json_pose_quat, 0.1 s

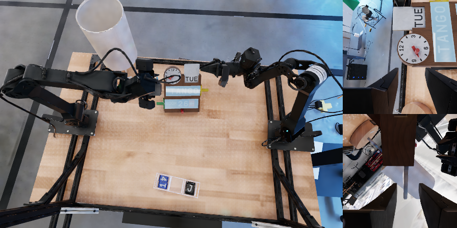R 234 -75 181, -9 100 1, -71 -7 70, 23. L 130 110 244, 65 -47 -60, -70 -6 -71, 31. Camera -241 29 905, 34 2 -94, 7 -100 0
{"right": {"position": [0.234, -0.075, 0.181], "rotation": [0.244, -0.304, 0.636, 0.666], "gripper": 0.023}, "left": {"position": [0.130, 0.110, 0.244], "rotation": [0.103, -0.584, 0.678, -0.434], "gripper": 0.031}}

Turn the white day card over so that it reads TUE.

{"right": {"position": [0.236, -0.134, 0.198], "rotation": [0.242, -0.304, 0.639, 0.664], "gripper": 0.024}, "left": {"position": [0.129, 0.110, 0.244], "gripper": 0.032}}
